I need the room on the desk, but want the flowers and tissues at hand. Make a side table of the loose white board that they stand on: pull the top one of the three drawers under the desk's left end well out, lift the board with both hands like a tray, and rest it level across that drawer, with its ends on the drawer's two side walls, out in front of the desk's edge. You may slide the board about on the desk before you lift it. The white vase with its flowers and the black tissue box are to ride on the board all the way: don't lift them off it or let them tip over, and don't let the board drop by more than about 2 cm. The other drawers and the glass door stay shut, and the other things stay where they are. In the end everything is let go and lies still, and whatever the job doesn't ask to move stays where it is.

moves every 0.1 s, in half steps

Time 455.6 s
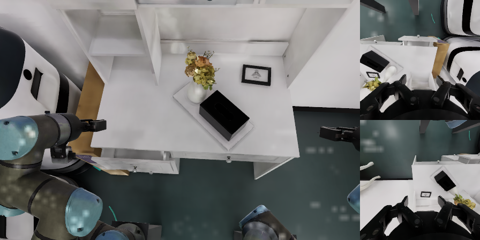C566 R607661309502587549400499506087 L421663319501588547400499504087

L498518496500500496500
L497536490497502490500
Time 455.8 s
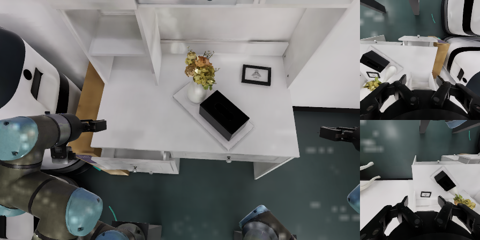C566 R607661309502587549400499506087 L421664319502588547400500504087

L492568483494502483495
L492586479493504477495
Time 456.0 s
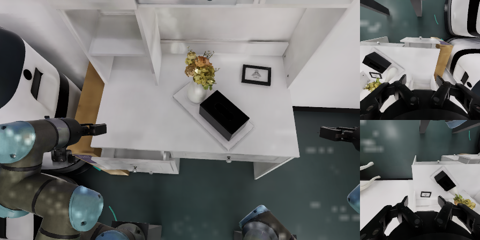C566 R607661309502587549400499506087 L421670317508589545400506505085

L487618471492504469491
L484634468492506465495
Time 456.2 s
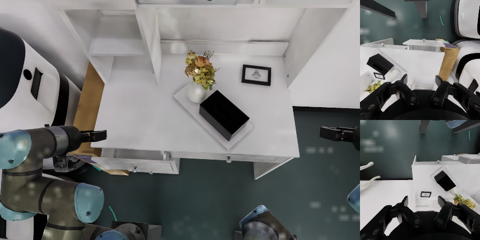C566 R607661309502587549400499506087 L419681314518588543402516506081

L482648464489506461491
L484648464489506461495
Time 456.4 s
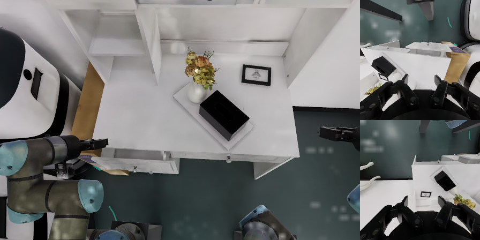C566 R607661309502587549400499506087 L418695311529587540404529508076

L484646464487506461491
L484646464489506461500
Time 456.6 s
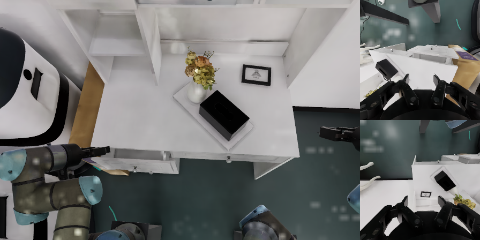C566 R607661309502587549400499506087 L416708308541584536409541508071

L484646466489506461491
L484648464489504459495
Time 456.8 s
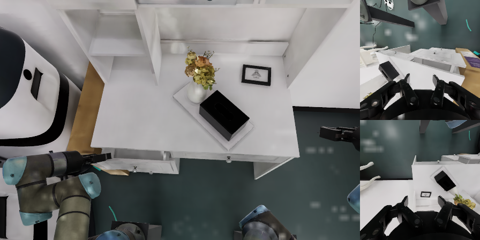C566 R607661309502587549400499506087 L415718305549581534413549508069

L486646465487506461491
L486644467490506463500
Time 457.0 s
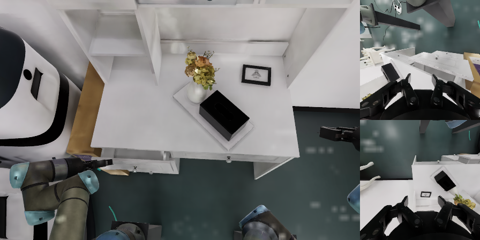C566 R607661309502587549400499506087 L413735301562573529422562507062

L493640475492506467494
L498640480492504467500
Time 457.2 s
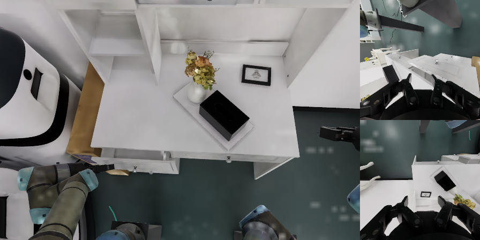C566 R607661309502587549400499506087 L413744300568569526428569507060

L507638489491504471500
L509636495491504473500
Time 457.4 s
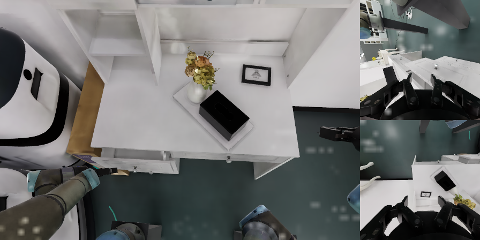C566 R607661309502587549400499506087 L413760298576561523436577506058

L515630504494504479500
L517626508495502478500
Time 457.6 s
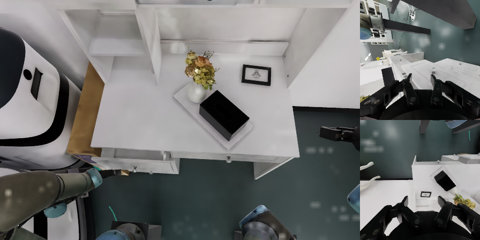C566 R607661309502587549400499506087 L414769298579557521441580505058

L521612510496502482500
L519600510496502484500
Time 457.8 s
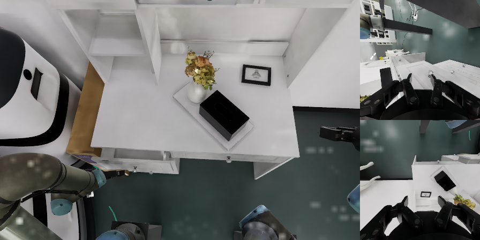C566 R607661309502587549400499506087 L416782299583552520447585504058

L517582508497502488500
L513570509497502490500
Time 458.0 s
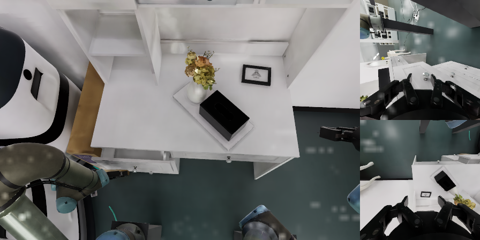C566 R607661309502587549400499506087 L418790300585549519450587503058

L511550505499502492500
L507540505
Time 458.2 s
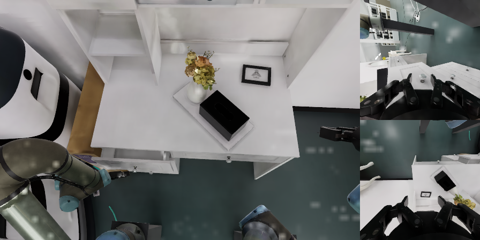C566 R607661309502587549400499506087 L419794301587547518452588503058

L504520502
L502510502
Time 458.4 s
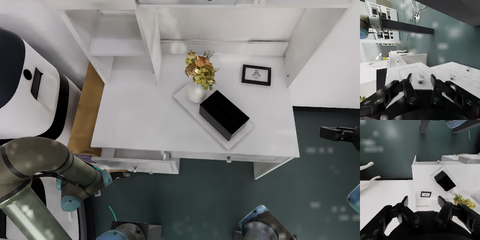C566 R607661309502587549400499506087 L419796301587546518452588504058

hold
hold
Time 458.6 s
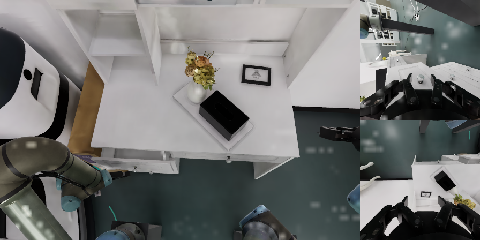C566 R607661309502587549400499506087 L419796301587546518452588504058

L509504505498500498494
L517508510498500498494
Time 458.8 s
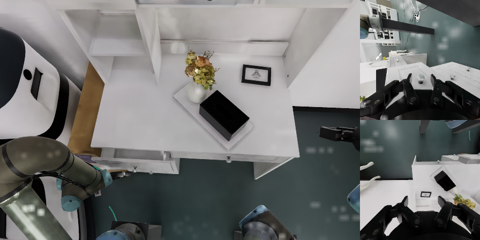C566 R607661309502587549400499506087 L419796301587546518452588503058

L533516520500500500487
L541520525500500500492
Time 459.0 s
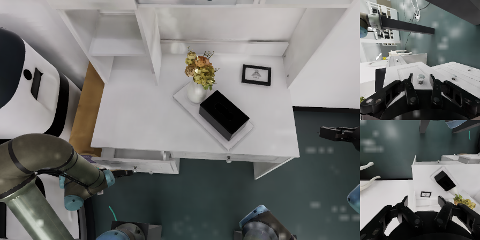C566 R607661309502587549400499506087 L423798303587546518452588503049

L541518521500500500489
L530514517
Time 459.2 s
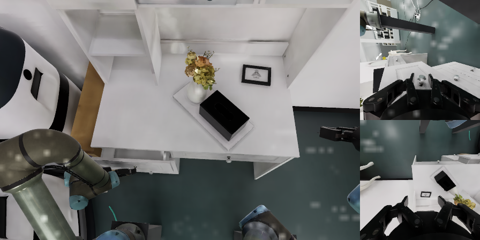C566 R607661309502587549400499506087 L426799305587546518453588503044

L515508508500500500491
L508506503500500500494
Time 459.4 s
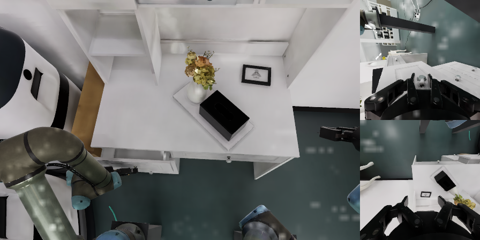C566 R607661309502587549400499506087 L428800306587546518453588503041

L502502500500500500488
L502502502500500500493
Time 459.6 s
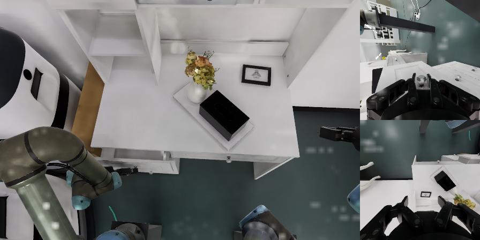C566 R607661309502587549400499506087 L428800306587546518452588503035

L502500500500500500485
L500500500500500500491
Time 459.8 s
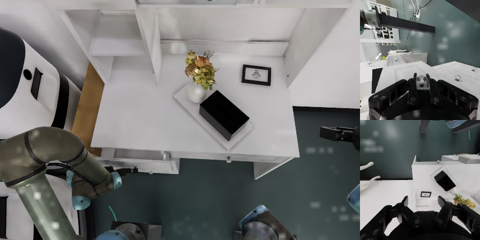C566 R607661309502587549400499506087 L428800306587546518452588503029

L500500500500500500491
L500500498500500500491
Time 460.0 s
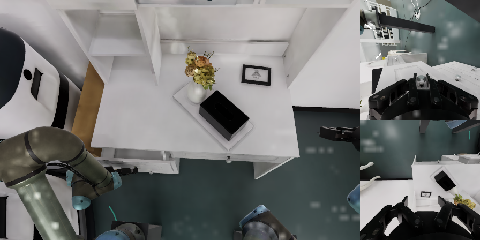C566 R607661309502587549400499506087 L428800306587546518452588503029

L500500500
hold
L501500492
L500500486
